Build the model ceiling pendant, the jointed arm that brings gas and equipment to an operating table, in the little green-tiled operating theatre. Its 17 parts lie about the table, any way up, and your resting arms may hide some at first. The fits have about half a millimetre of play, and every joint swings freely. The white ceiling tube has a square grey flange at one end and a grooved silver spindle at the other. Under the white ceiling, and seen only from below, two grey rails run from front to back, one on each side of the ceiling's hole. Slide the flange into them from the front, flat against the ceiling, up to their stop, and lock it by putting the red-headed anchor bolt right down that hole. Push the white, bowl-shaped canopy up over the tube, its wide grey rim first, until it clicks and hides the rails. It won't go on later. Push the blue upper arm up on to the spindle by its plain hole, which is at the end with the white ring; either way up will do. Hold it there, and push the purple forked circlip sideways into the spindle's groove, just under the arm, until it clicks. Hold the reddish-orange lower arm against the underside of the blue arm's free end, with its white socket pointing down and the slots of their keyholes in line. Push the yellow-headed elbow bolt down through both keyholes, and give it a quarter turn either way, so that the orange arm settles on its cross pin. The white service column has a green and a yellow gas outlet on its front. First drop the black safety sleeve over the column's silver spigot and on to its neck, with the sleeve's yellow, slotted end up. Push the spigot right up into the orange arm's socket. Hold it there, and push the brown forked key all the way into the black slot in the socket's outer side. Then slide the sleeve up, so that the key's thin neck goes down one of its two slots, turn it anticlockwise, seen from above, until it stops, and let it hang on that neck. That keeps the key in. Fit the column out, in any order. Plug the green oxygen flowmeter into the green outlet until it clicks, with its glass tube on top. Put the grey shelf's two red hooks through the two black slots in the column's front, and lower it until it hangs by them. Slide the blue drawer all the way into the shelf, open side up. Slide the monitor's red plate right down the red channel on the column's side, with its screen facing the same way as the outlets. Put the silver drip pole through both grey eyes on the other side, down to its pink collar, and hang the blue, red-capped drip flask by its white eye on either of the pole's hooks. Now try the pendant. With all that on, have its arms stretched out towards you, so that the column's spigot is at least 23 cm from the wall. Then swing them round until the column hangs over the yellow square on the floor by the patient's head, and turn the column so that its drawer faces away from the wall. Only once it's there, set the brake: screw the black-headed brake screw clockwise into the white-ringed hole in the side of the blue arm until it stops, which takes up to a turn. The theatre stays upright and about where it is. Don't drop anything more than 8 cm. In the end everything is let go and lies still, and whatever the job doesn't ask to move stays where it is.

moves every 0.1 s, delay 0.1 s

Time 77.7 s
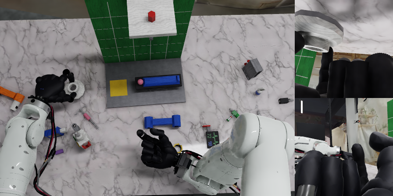C573 R500732295472438573595470510019e563670278 L432765341563577512480501598036e407714220

L500497502
L500498501
hold
hold
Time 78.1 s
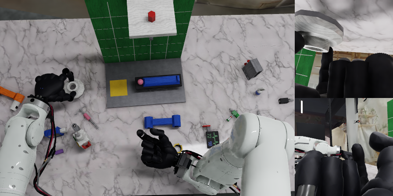C573 R500732295472438573595470510019e564670278 L432764341563577513480500598036e406714220

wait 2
R514495503500506500500
R528491506500512500500
R527491505500511500500
R526490505500511500500
R530488506500512500500
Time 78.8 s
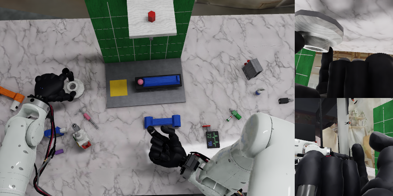C573 R510729297483437576595469495019e571668277 L432764341563577513480500598036e406714220

R527489505500511501500e528494491
R527489505500511500500e531495488
R531489507499513500500
R526490506500511501500
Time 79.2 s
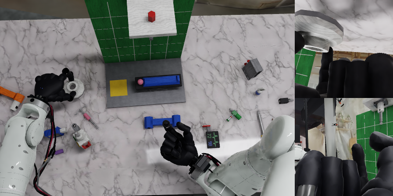C573 R523725300497438578593469479019e581665273 L432764341563577513480500598036e406714220

R526489506500511501500
R530488506500513500500e529494483
R527489505500511500500e529495482
R527489506500511501500
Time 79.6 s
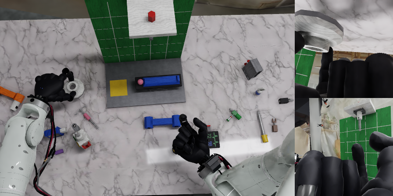C573 R534721303509438578588469464019e590663269 L432764341563577513480500598036e406714220

R529487507500512501500
R526489506500511500500
R526489505500511500500e523496479
R527489506500512500500e525497476
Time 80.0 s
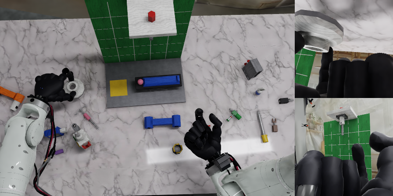C573 R545717305521438575581469451019e598660263 L432764341563577513480500598036e406714220

R527490506500511501500
R514493503500506501500
R511495503500505500500
R512495503500505500500
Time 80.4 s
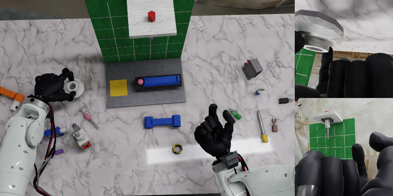C573 R553714307530438572575469442019e605659256 L432764341563577513480500598036e406714220

R512495503501505500500e511500486
R510495503500504500500e510501486
R509497502500504501500
R506496502500503501500
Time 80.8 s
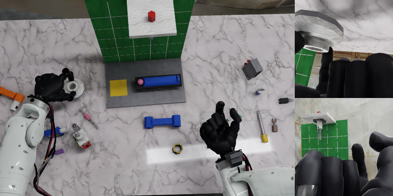C573 R558712308535438570572469437019e608659253 L432764341563577513480500598036e406714220

R506497501500503500500
R506497501500503500500
R506497502500503500500
R504497501
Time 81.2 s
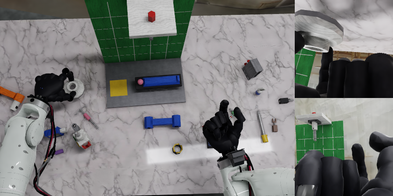C573 R560712309537438569569469434019e609658251 L432764341563577513480500598036e406714220

R501499501e504501494
R500500500e503502495
hold
hold
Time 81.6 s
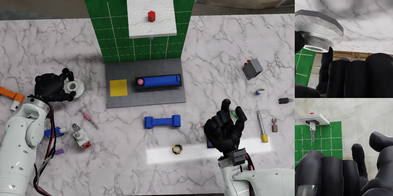C573 R561711309538438568569469434019e610658250 L432764341563577513480500598036e406714220

hold
L507496501497506506490
L513491502495511511490
L518485505495514513490
L518485505495514513490
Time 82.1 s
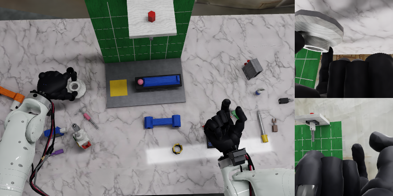C573 R561711309538438568569469434019e610658250 L436762341554584500492505600036e405712224

L518486505495514514490
L518486505495514514490
L518485505496513515490
L517485505497513515490
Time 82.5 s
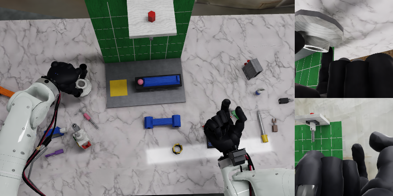C573 R561711309538438568569469434019e610658250 L442758342535592484508514599036e404708233

L518486504498513515490
L518487504499513515490
L519487504499513516490
L519487504499513516490
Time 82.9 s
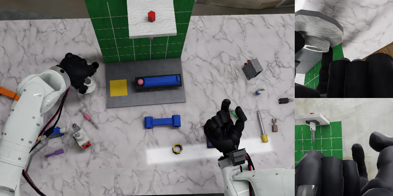C573 R561711309538438568569469434019e610658250 L448753343511597476522521595036e405704242

L520486504501512516490
L518487504502512516490
L519488503502512517490
L518488504502511517490
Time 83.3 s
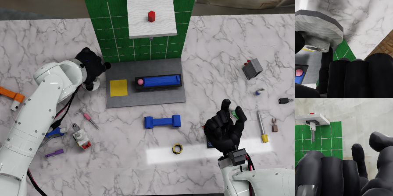C573 R561711309538438568569469434019e610658250 L454749345484596477531527591036e409701249

L519487503503511516490
L518488503504511517490
L517489503505511517490
L518488502506511516490
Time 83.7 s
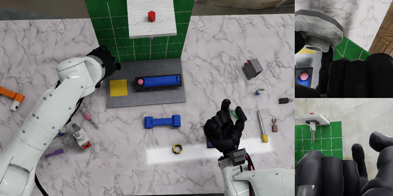C573 R561711309538438568569469434019e610658250 L461745346459590486538531587036e414698256

L517488502506510517490
L518489502506510517490
L518489502507510516490
L517490502508509516490
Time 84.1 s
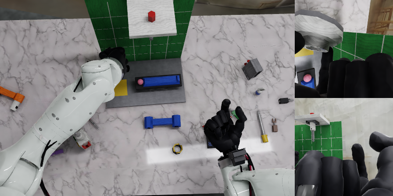C573 R561711309538438568569469434019e610658250 L466740347438579500542533585036e419696260

L516490502509509516490
L517490501509510516490
L516490501509509516490
L516490501510509516490
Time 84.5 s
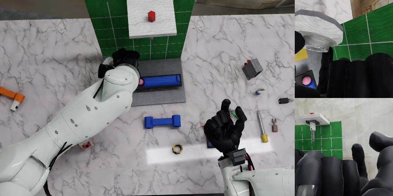C573 R561711309538438568569469434019e610658250 L472737348423562517544533583036e423695262

L516490501511509515490
L515491501511508515490
L515491501511508515490
L515491502512508515490
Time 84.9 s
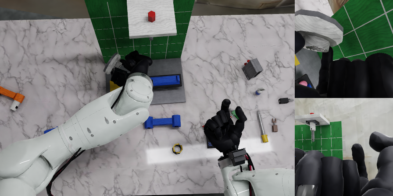C573 R561711309538438568569469434019e610658250 L478733349415541534548529583036e426694264

L514491502512508514490
L514492501513508514490
L513491502513508513490
L514492501513508513490
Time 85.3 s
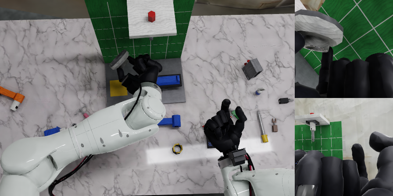C573 R561711309538438568569469434019e610658250 L483729349414517549552525582036e429693266

L513491502514508513490
L513492501514508513490
L512492502514508512490
L513492502515508512490
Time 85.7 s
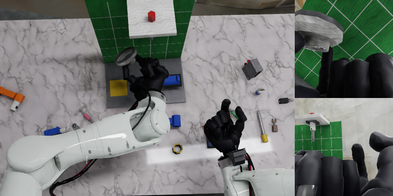C573 R561711309538438568569469434019e610658250 L488726350420492559557518580036e432692267

L513492502515508512490
L513492502515508511490
L512491502515508511490
L512491502515508511490
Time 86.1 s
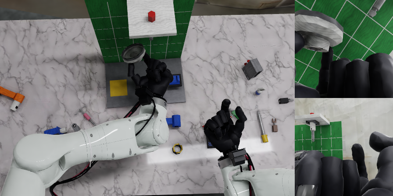C573 R561711309538438568569469434019e610658250 L493723351430467563564512576036e435691268

L512491502516509510490
L512491502516509510490
L511492503516508510490
L512491503516509510490
